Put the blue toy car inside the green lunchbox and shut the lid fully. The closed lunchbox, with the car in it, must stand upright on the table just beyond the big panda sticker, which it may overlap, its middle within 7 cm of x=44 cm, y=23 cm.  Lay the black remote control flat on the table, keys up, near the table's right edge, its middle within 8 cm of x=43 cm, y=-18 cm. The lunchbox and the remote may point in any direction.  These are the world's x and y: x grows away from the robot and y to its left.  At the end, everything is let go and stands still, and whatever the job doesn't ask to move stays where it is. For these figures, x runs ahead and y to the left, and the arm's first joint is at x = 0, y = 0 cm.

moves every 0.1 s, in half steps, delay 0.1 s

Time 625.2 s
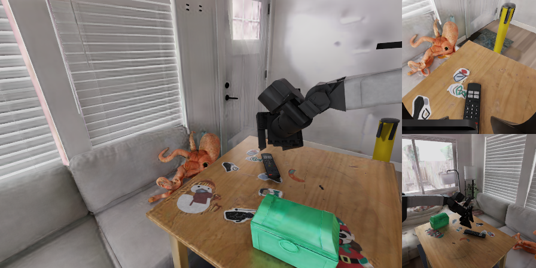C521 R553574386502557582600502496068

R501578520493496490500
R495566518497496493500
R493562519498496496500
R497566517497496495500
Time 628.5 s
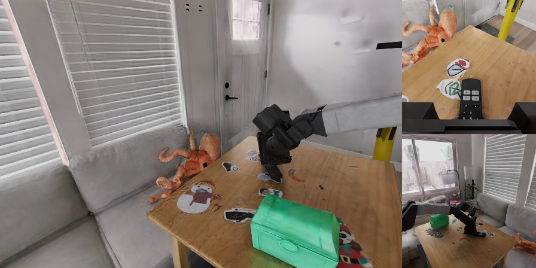C521 R553588391502558581600499498034

hold
R503500496
R503500496
R503500496
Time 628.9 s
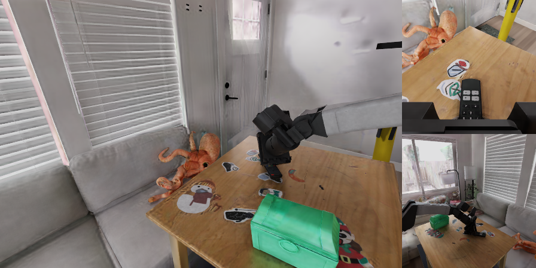C521 R553588392502558581600500498034

R503500496
R503500496
R503500496
R503500496
R503500496
R503500496
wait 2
R497456499504500505490
R495410503510500511490
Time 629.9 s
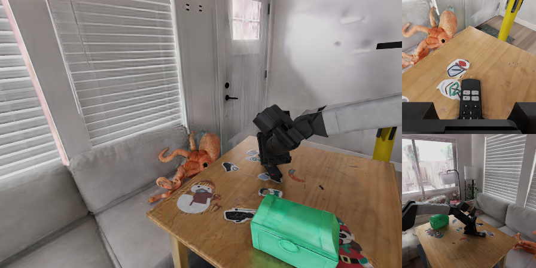C521 R554588391502559581600499498034

R507410510510500511490
R515410522512502512490
R533418533512502512490
R553432541511504510490
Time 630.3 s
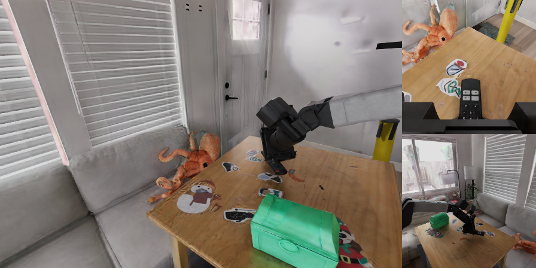C521 R556582389501561579600499500034

R572440543511504510490
R574438544514504511490
R554432543518502514490
R543428539522500514490
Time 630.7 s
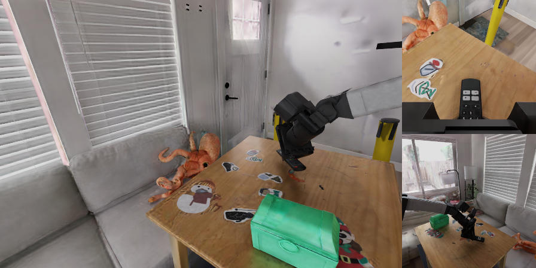C521 R573583390506565575600495497034

R541428536523498516490
R541434529522498514490
R543440526522498514490
R551444529522500514490
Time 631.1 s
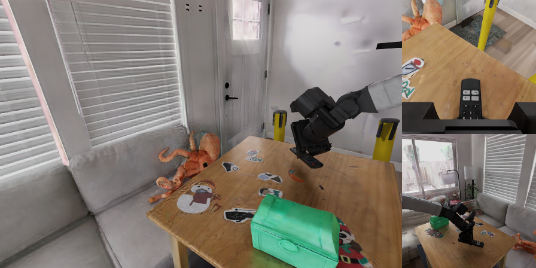C521 R584581389505566575600495498034

R549448528522500514490
R550454525524500513490
R548458522524500513490
R543460520524500513490
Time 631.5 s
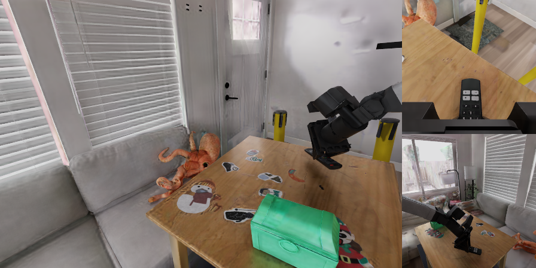C521 R598584385505567574600495498034

R542466518524500513490
R542468518526500512490
R537470518526500512490
R528470522527500509490
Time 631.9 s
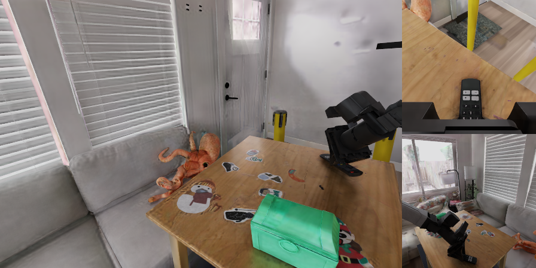C521 R607587380505567574600495498034

R519470526525500510490
R515474526524500509490
R514476524521500508490
R508474527519500507490
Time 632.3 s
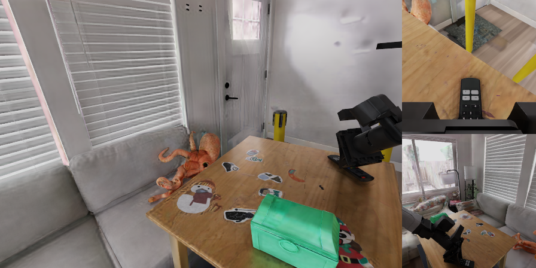C521 R611588379502564577600498499034

R508476525516502506490
R507478523515502504490
R509482520515502504490
R513486518514504502490
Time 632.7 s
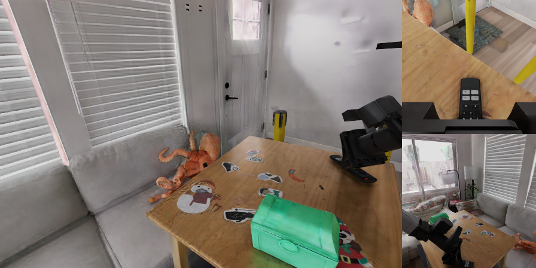C521 R612588379501563578600499500034

R515488517512504501490
R515490517512504501490
R512490516509504500490
R512490516509504500490
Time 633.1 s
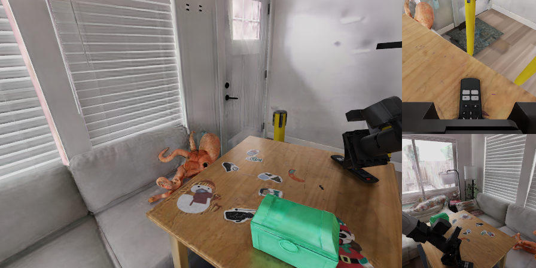C521 R613588379500562579600500500034

R510490517508504498490
R510490517508504498490
R510490517508504498490
R510490517508504498490
R508490516508504498490
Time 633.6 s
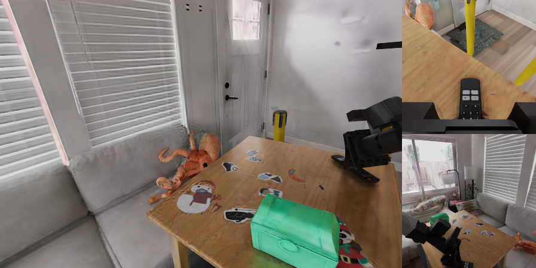C521 R614588379500561579600500500034

R505490515506504499490
R500490513507502501490
R496492511505502502490
R494492510505502502490
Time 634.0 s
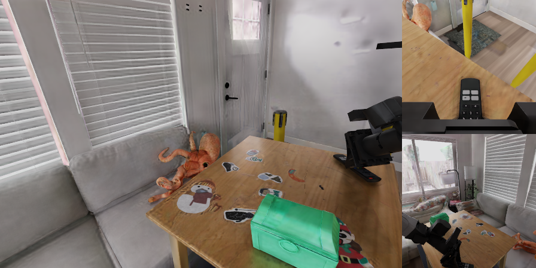C521 R615587380502560580600499498034

R493494508
R492496506
R494498505
R494498505
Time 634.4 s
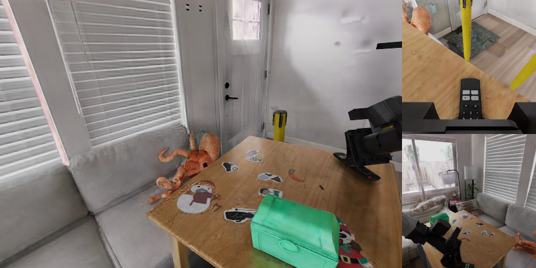C521 R616587380503559581600499498034

R495500504
R495498503
R495496504
R495494504
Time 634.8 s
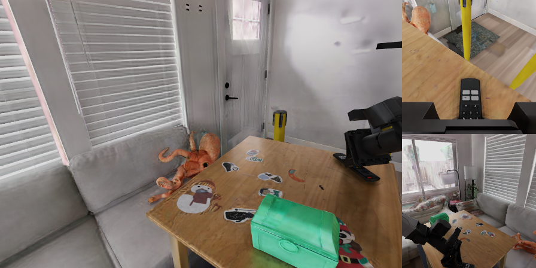C521 R616587381503559581600499498034

R497496504
hold
hold
hold
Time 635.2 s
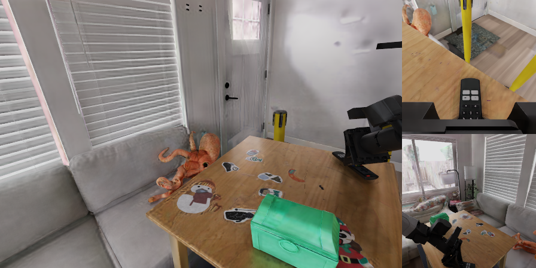C521 R615587381503558581600499497034

R501502497
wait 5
R501500497500498500540
R501500497500498500540
R501498497500498500533
R498496496500498500511
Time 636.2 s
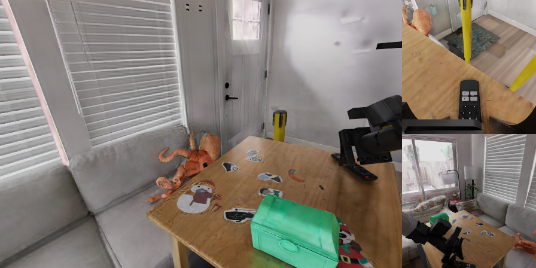C521 R615586381503558581600499497076

R498458496
R498420496
R501386484
R499366470
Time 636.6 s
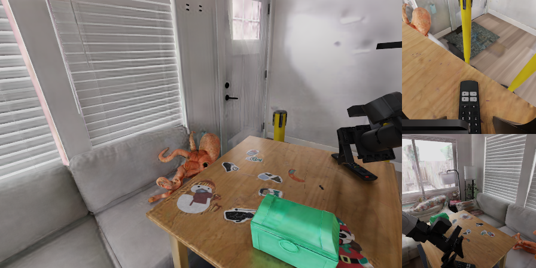C521 R615580382503559581600499497074

R500378440
R502406415494500496500
R507456426488500494500
R514490449486502493500
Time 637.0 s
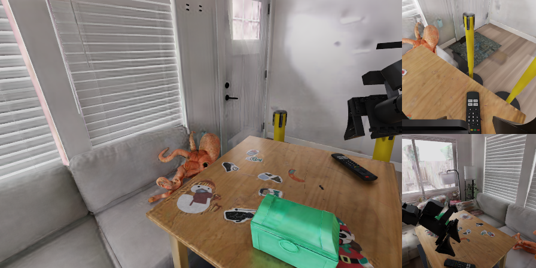C521 R612559374499555584600503500074

R518512472488504493500
R517514481490504494500
R512506488493502494500
R510504489496502495500
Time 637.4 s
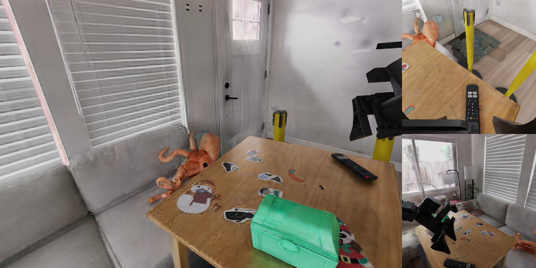C521 R613561372500558582600501499074

R507500492
R505498496
R502496499
R500494500
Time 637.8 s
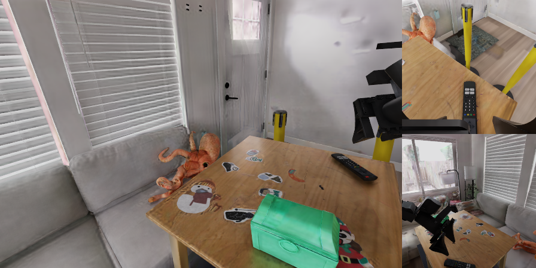C521 R614562371502559580600499498074

R500494500
R498494501
R498494501
R498496501
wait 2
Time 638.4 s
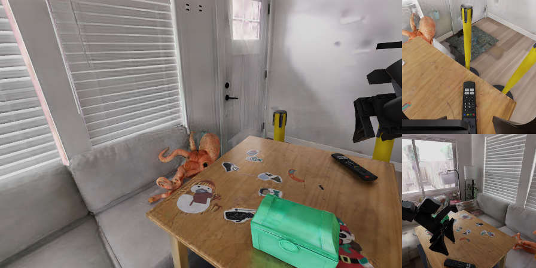C521 R615561371502559581600499498074

hold
hold
hold
hold
